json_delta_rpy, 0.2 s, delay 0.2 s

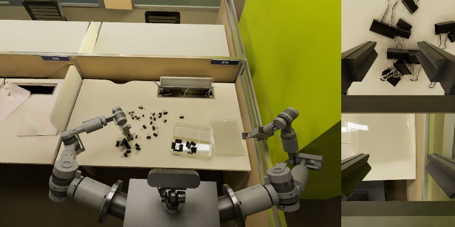R 402 -478 272, 24 3 -97, -4 -100 -4, 74. L 489 344 53, -1 -1 -100, -76 -65 1, 56. Camera -178 8 1437, 54 1 -84, 4 -100 1

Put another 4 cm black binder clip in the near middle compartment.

{"left": {"position": {"x": 10.3, "y": 0.3, "z": 3.2}, "rotation": {"roll": 0.2, "pitch": -0.5, "yaw": -13.2}, "grip": 0.75}}
